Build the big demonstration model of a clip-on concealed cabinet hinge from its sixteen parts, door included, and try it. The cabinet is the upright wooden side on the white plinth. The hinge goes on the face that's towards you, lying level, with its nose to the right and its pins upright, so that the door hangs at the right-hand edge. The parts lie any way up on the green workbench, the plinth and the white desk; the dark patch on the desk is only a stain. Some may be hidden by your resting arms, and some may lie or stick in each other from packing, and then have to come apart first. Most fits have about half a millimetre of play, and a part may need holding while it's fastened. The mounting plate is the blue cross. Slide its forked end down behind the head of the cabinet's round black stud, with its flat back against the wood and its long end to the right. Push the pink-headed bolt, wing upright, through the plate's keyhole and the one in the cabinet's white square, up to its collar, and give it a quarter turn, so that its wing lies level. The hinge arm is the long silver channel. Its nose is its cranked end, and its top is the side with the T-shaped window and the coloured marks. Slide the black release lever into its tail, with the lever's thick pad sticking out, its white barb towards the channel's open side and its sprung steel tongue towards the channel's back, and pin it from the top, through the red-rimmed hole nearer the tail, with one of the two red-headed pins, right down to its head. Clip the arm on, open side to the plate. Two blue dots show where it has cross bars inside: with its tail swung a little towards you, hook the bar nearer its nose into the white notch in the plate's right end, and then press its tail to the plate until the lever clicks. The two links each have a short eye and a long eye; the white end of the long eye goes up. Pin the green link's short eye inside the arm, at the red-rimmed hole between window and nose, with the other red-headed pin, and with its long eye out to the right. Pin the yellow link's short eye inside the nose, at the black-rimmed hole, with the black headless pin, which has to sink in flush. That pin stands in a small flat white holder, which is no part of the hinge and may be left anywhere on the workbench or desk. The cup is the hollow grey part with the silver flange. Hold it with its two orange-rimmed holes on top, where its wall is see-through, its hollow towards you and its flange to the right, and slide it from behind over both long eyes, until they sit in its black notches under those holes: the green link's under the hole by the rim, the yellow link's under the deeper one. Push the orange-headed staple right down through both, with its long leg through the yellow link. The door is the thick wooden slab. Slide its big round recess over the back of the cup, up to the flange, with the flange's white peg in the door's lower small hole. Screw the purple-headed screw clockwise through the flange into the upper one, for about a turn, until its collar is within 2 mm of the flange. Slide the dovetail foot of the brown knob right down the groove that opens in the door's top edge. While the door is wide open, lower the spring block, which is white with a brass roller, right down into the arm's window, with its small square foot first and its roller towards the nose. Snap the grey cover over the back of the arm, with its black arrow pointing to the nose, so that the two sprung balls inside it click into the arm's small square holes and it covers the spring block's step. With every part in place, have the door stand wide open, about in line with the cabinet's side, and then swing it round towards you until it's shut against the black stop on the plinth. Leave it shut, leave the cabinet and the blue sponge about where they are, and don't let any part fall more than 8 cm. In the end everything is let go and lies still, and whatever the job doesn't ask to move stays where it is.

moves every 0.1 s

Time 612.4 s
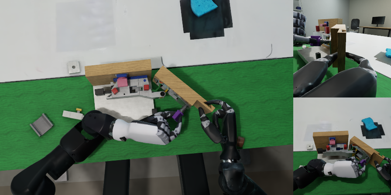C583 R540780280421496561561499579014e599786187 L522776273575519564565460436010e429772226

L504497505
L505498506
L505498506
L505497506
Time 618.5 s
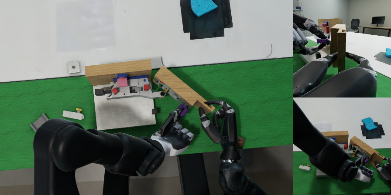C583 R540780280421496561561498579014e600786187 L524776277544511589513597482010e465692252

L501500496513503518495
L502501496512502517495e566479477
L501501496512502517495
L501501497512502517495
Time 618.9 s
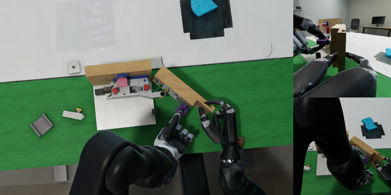C583 R540780280421496561561498579014e600786187 L524776277542505591493600498010e486685245

L502502497507502511495e541496479
L502502497503502505495e522498488
L501502496
L500503497
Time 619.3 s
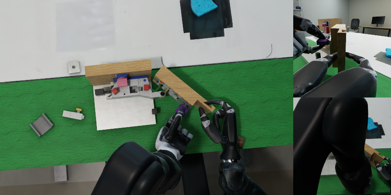C583 R540780280421496561561498579014e600786187 L524776277543503590486599504010e495684240

L500502497
L500502497
L500503497
L500503496
L500502497
L500502497
L500503496
L500503496
L500502497
L500502497
L500503497
L500503497
L500502496
L500503496
L500502497
L500502497
L500502497
L500503497
L500502497
L500502497
L500502497
L501502498
L502502499
L502502500e514496490
L503502501e517496488
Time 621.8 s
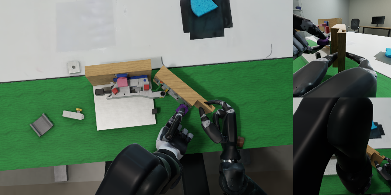C583 R540780280421496561561498579014e600786187 L524776277543503590486599503010e497683239

L500500500500500500495
L500500500
L500499500
hold
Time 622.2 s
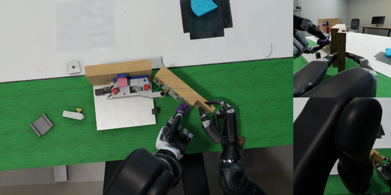C583 R540780280421496561561498579014e600786187 L524776277543504590486599503010e499683237

hold
L500499500500500500534
L500499500500500500534
L500499500500500500521
L499499501501500500505
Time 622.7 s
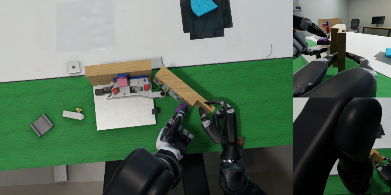C583 R540780280421496561561498579014e600786187 L525776277543504590486599502032e499683238

hold
hold
hold
L499499502497499494500
L500499501493499488500
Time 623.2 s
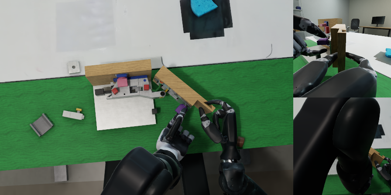C583 R540780280421496561561498579014e600786187 L525776276544505590491600499032e497683239

L498499502490498484500
L496500502490498484500
L496500502490497484500
L496501501489497484500
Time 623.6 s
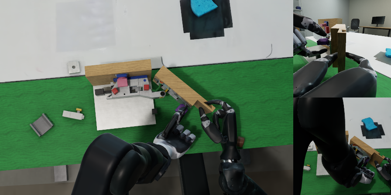C583 R540780280421496561561498579014e600786187 L526776276544507590512598486032e484683245

L497501501489497484500
L496501502489497484500e450517518
L497501502489497484500e449520517
L496501504489495484500
